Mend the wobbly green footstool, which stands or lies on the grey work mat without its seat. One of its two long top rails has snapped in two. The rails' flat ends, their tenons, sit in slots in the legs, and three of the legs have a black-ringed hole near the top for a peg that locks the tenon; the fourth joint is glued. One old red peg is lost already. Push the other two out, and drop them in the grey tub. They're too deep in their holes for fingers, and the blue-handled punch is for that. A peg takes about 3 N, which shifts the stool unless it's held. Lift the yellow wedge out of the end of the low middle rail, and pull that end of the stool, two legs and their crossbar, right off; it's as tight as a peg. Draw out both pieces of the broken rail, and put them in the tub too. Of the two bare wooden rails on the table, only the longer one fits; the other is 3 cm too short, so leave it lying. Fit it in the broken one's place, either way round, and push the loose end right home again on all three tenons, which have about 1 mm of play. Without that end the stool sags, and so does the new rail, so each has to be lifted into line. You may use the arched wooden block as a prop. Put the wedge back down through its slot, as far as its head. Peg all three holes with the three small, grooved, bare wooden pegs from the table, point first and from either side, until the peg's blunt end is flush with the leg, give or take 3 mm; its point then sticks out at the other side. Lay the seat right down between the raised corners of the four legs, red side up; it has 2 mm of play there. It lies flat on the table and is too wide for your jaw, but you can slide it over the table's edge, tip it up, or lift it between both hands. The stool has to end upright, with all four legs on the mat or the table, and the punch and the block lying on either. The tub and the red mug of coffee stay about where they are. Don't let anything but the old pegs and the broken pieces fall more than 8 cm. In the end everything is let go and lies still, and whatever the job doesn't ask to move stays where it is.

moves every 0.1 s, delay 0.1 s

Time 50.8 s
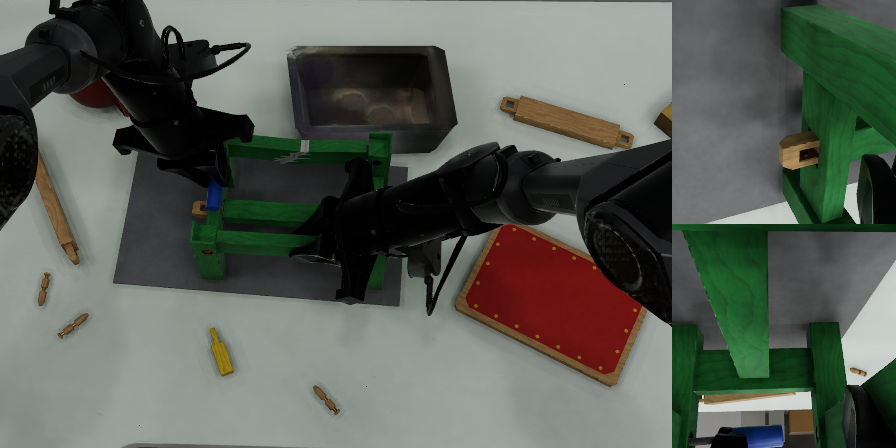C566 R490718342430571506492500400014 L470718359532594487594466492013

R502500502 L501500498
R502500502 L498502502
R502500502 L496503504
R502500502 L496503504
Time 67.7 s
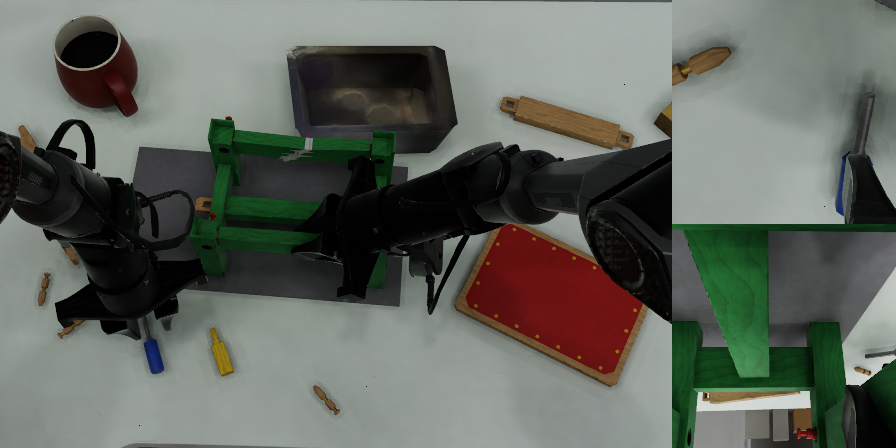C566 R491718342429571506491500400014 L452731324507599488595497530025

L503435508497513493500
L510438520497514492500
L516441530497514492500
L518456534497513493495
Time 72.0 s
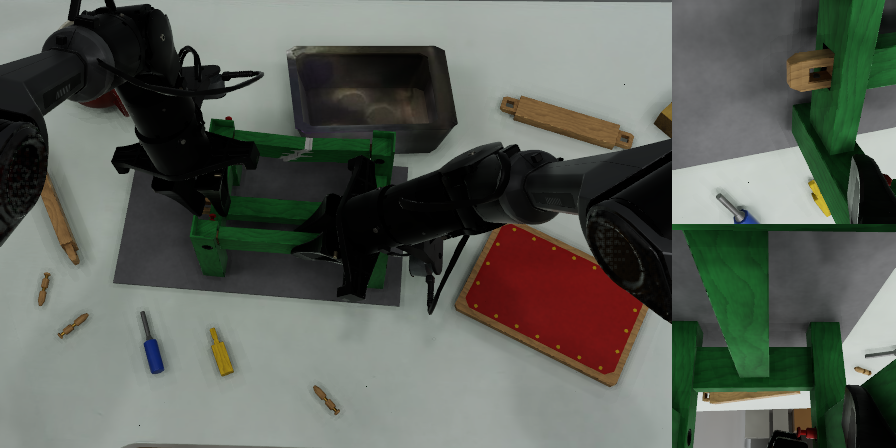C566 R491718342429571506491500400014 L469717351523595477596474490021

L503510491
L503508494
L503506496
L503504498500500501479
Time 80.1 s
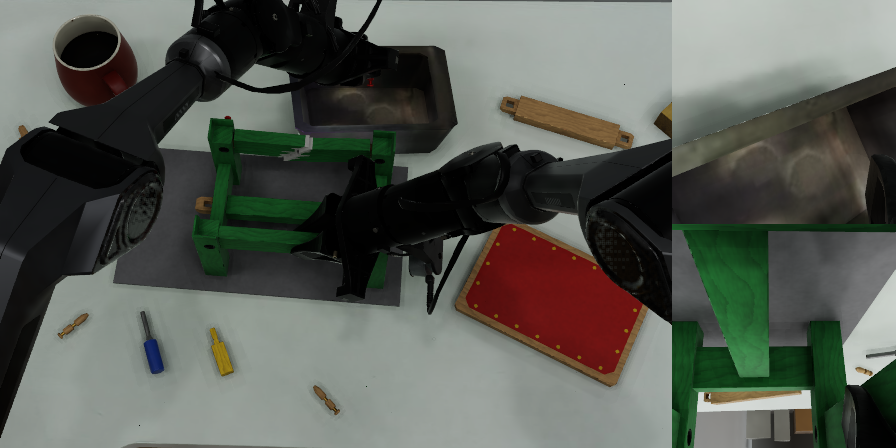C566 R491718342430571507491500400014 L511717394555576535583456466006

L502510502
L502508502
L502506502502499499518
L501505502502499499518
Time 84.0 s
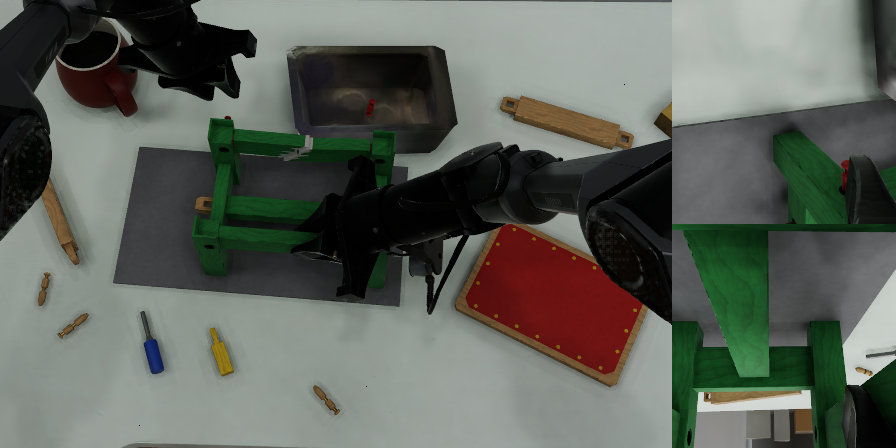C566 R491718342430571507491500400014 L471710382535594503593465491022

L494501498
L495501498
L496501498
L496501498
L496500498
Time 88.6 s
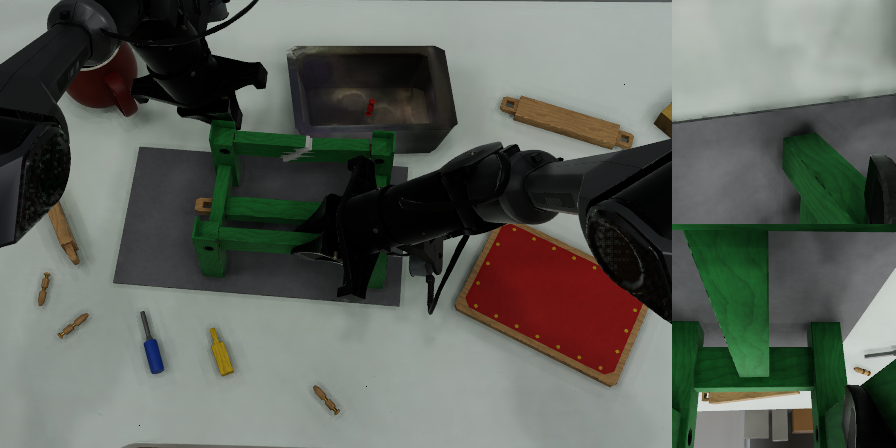C566 R491718342429571506491500400014 L472720378534594499594466492006

L496493515506499500494
L495492517505499500494
L494491519505499500494
L494490521505498500494
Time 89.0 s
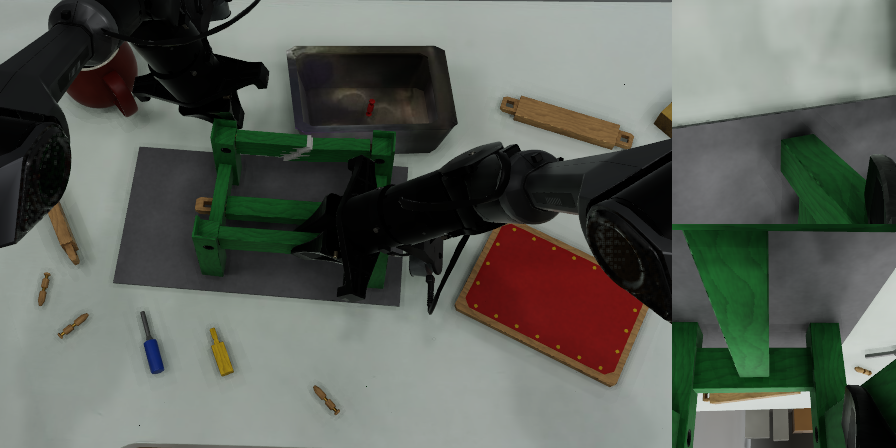C566 R491718342429571507491500400014 L473720378534594499594466490006

L493489524506498500494
L492488526506498500494
L492487526507497500494
L491487525507496500494
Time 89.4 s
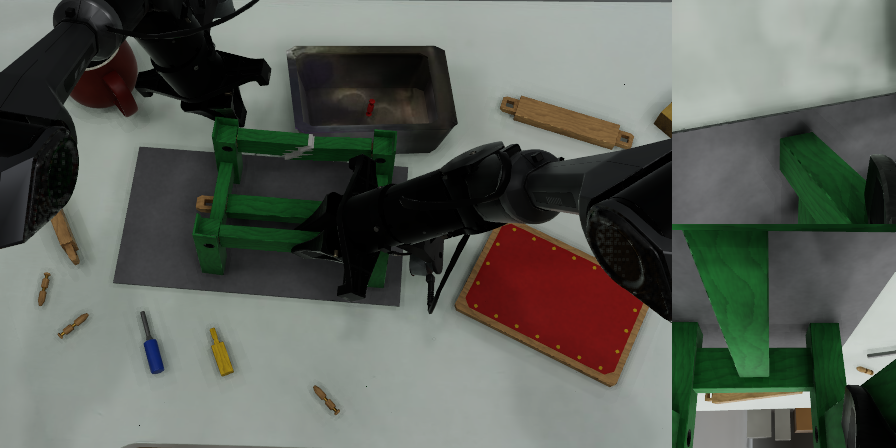C566 R491718343429570507491500400014 L473720379534594495593465488006

L491487523508496500494
L491487522508496500494
L491487522508496501494
L491487522508496501494
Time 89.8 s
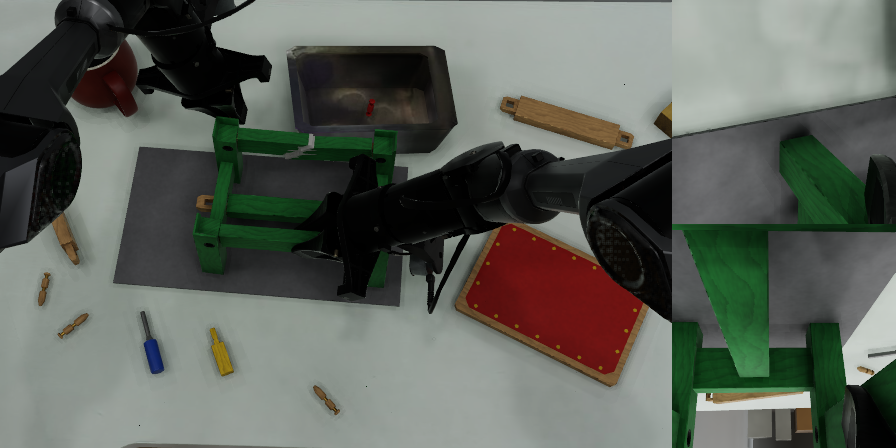C566 R491718343429570507490500400014 L474720380534594495593465489006

L491487522508496500494
L491490517506497500494
L491499508503498501494
L493504502
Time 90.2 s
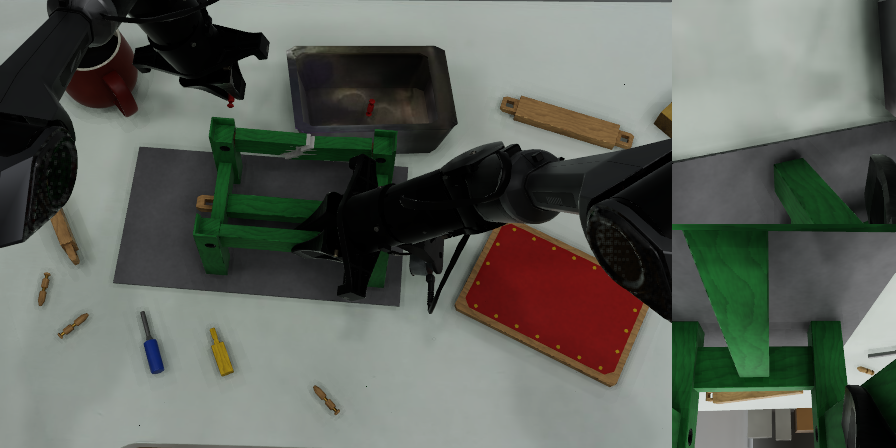C566 R491718343429570507490500400014 L473715385535594503593465489006

L496505499
L498505497
L499504497
L499503497
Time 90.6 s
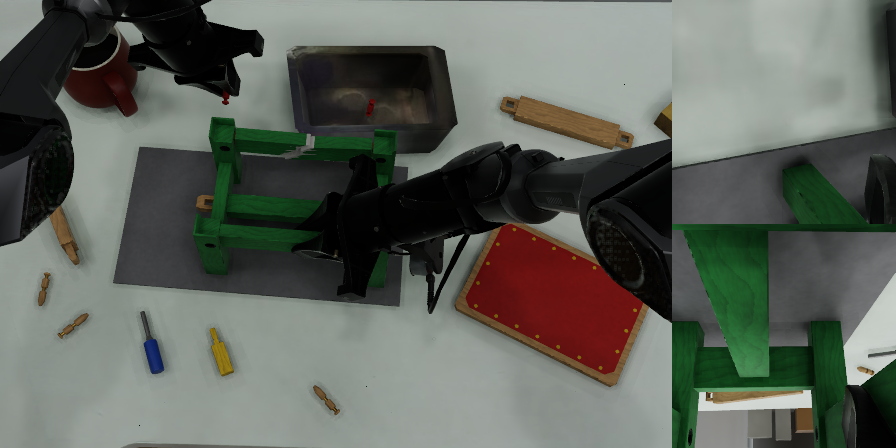C566 R491718343429570507490500400014 L472716386535594504593466489006

L499502498
L500502499
hold
hold
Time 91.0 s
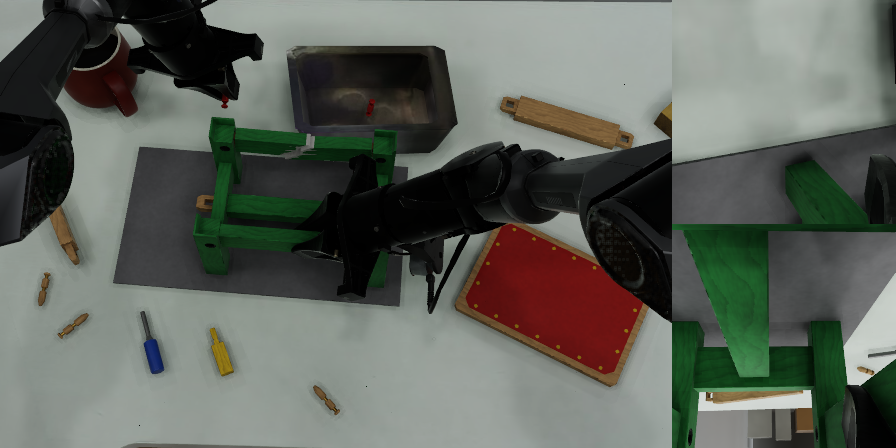C566 R491718343429570507490500400014 L472716385534594503594466490006

L519486505506500497494
L539472510512501494494
L551473513515501492494
L556479514515501491494
L552489513513500491494
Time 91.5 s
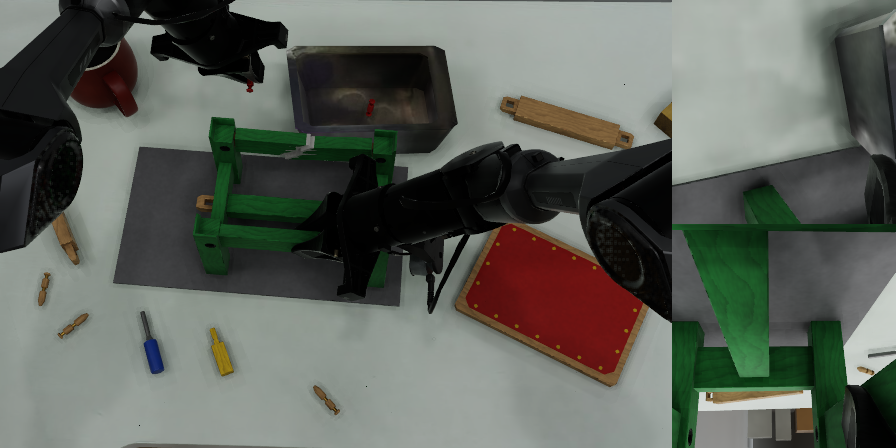C566 R491718343429570507490500400014 L481711389538591514592463486006

L536495508509500494494
L530503507508500495494
L525511505506500496494
L524514505506501496494
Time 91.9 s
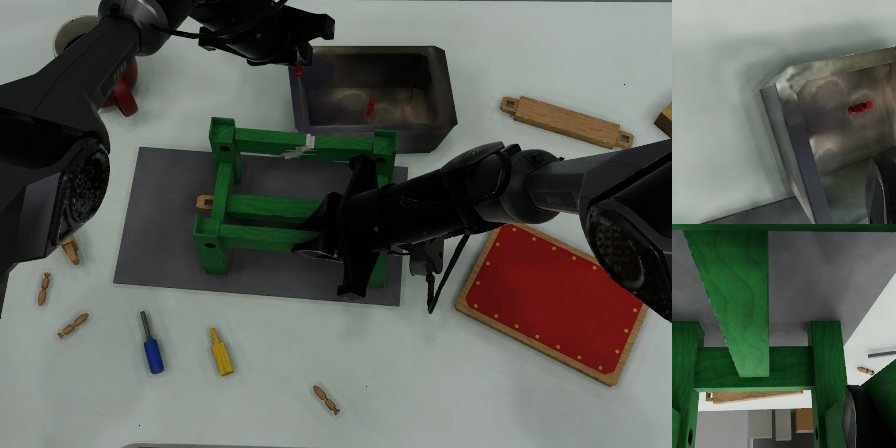C566 R491718343429571507490500400014 L493709392544586524590460481006

L522515503505501496494
L519512502504501496494
L516509502504500497494
L513508501503500498494
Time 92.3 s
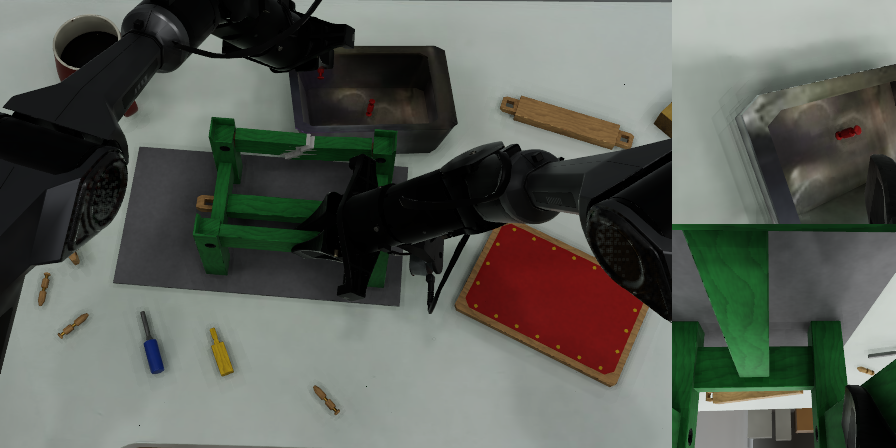C566 R491718343429571507490500400014 L498713394547583529588458479006

L510509499
L508511498
L507511497
L505510498
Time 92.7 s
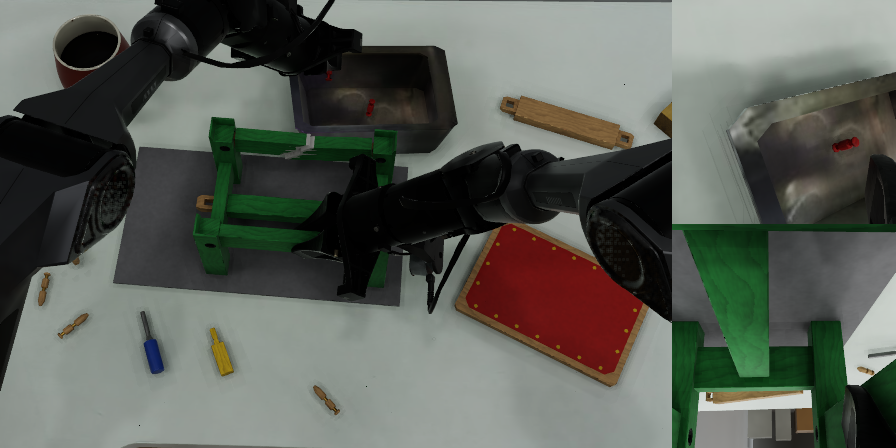C566 R491718343429571507490500400014 L500715394548582531588458478006

L505509498
L505506498500501499518
L505503499500501499518
L505501499500501499513
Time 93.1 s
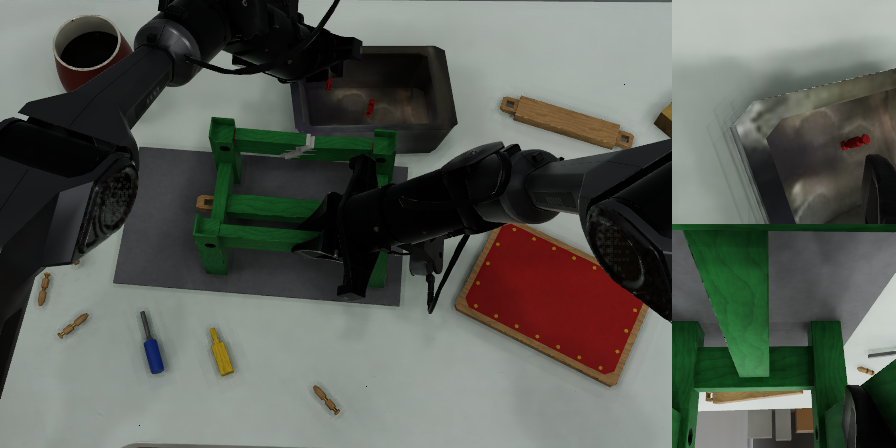C566 R491718343429571507490500400014 L500717394547583531588458478016

L505501499
L505501499
L505500500
L504500500
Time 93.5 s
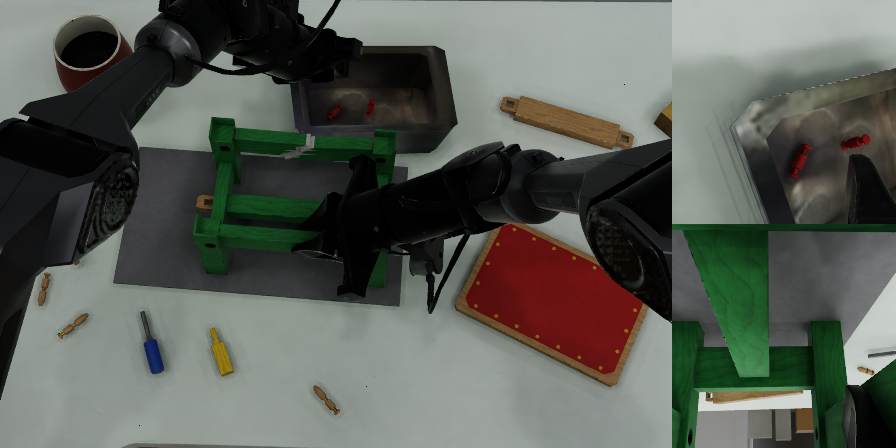C566 R491718343429571507490500400014 L500718394548582531588457478023

L503500499
L502500499
hold
hold
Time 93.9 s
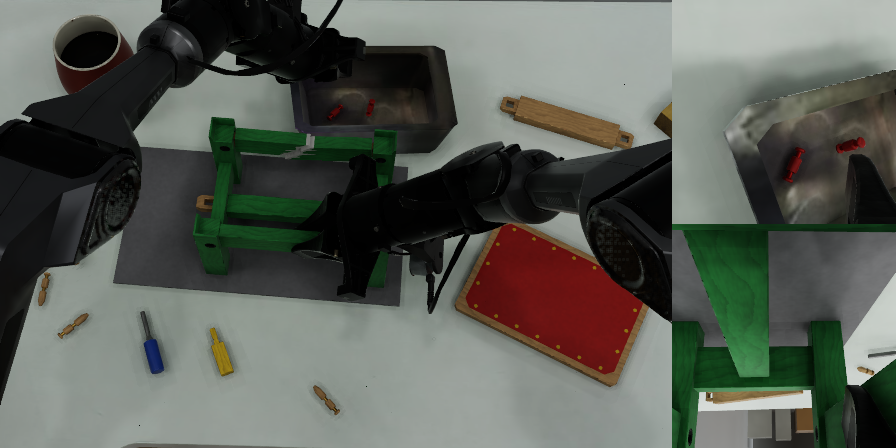C566 R491718343429571507490500400014 L501718394548582531587457478023

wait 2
L497486496498500502500
L495472493496500504500
L484460481491499509505
L475453471488499514505
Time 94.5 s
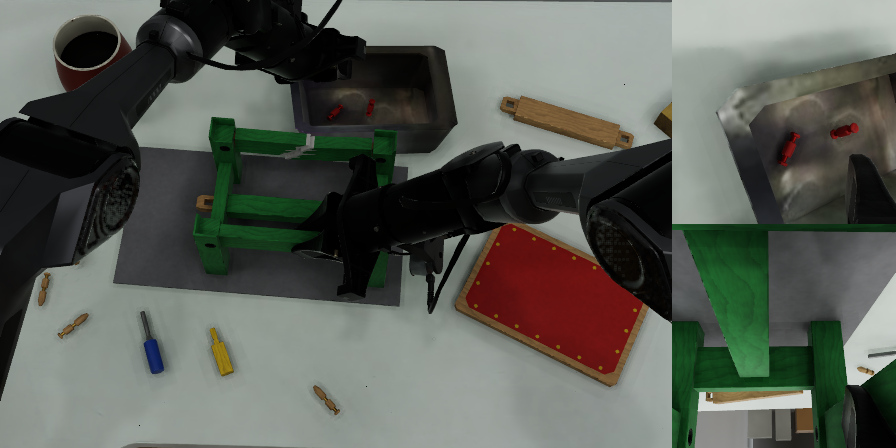C566 R491718343429571507490500400014 L500714392547584527588458479024

L470462465487498515500
L468475463487498515500
L469486463488499514500
L469494463488499513500
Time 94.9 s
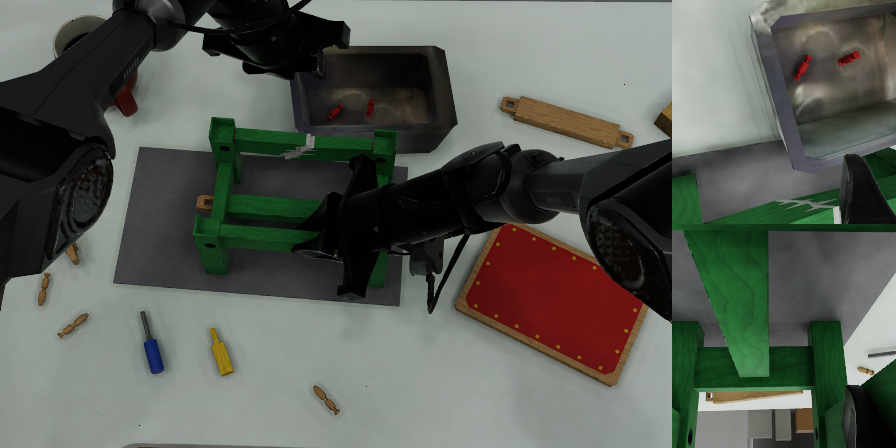C566 R491718343429571507490500400014 L492702382533593515594469484027

L469497463489499513500
L470499464489499513500
L470503464489499513500
L470507464489499513500
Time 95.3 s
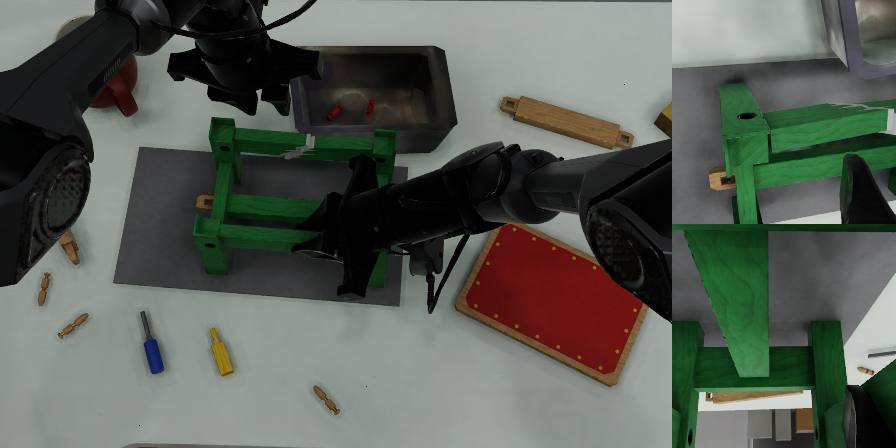C566 R491718343429571507490500400014 L483701371520598504597480488027

L471509466490499512500
L478507476493499509500
L483508482494499508500
L486509486495499507500
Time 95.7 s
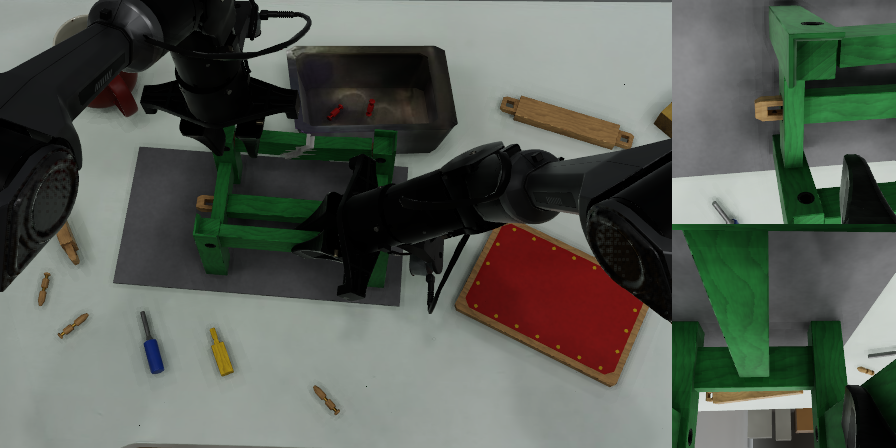C566 R491718343429571507490500400014 L475704361510599493599490490027

L487511487495500507500
L488512487495500507500
L489512488495500506500
L490511489496500505500
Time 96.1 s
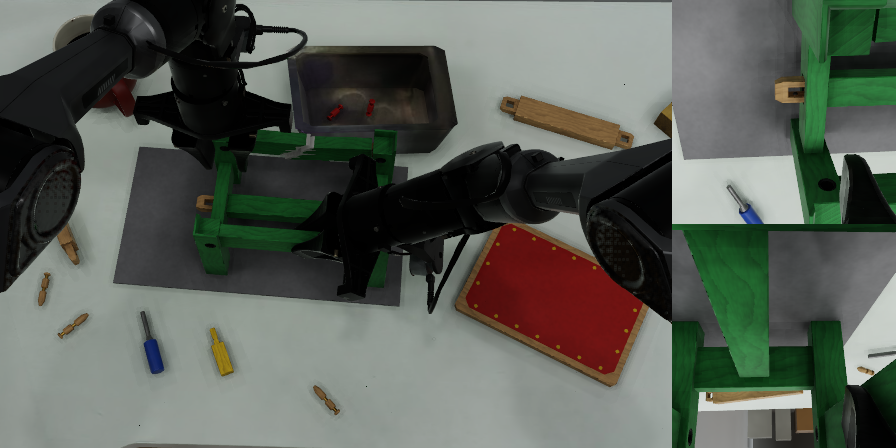C566 R491718343429571507490500400014 L473706358505599490599494490027

L490510490496500505500
L491510490496499505500
L491510490496499505500
L491510490496499504500
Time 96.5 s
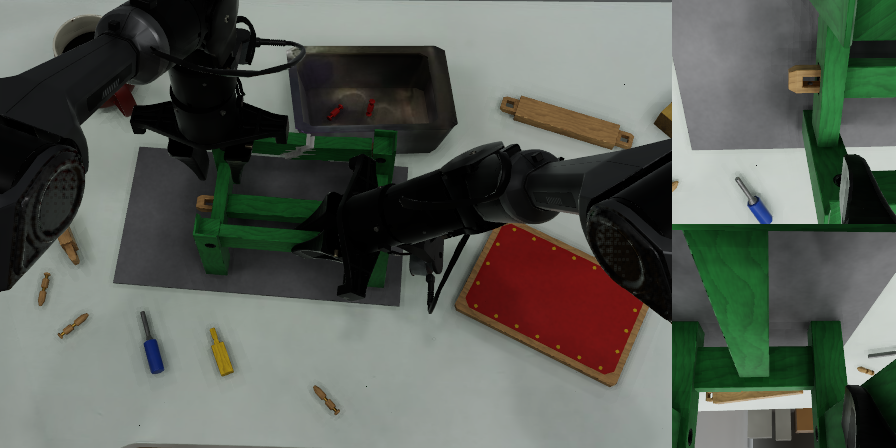C566 R491718343429571507490500400014 L471709356502599487600497491027

L492508492497500503500
L494505494498500503500
L494504496
L494503496
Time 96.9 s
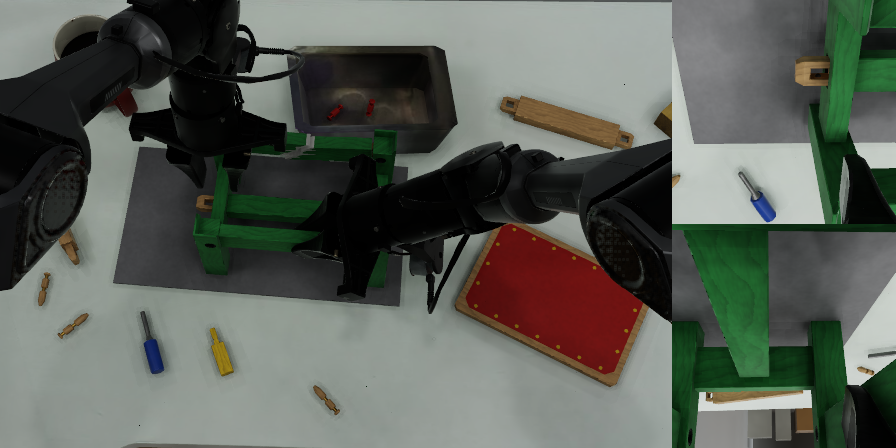C566 R491718343429571507490500400014 L471710355500599485600498491027

L495503496
L495503496
L496503497
L497502497
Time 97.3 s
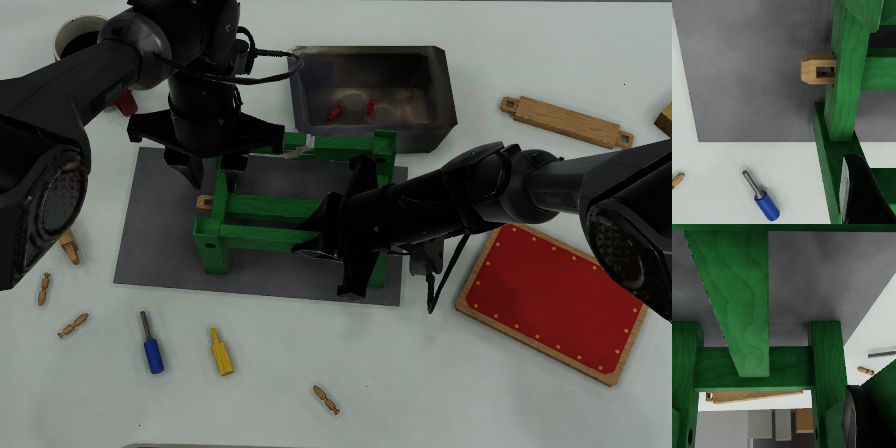C566 R491718343429571507490500400014 L470710355499599485600500491027

L498501498
hold
hold
hold
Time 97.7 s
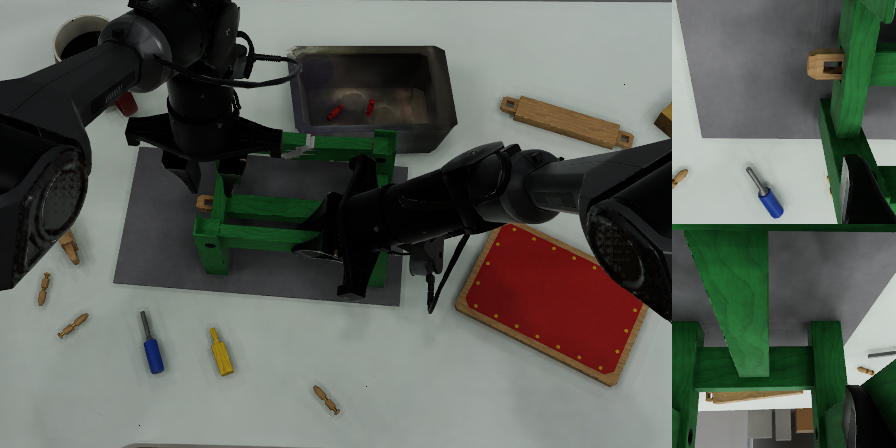C566 R491718343429571507490500400014 L469711354498599484600501491027

hold
L499510500
L497520499
L497528498
L498529499501499500500
L498522501
L498518503
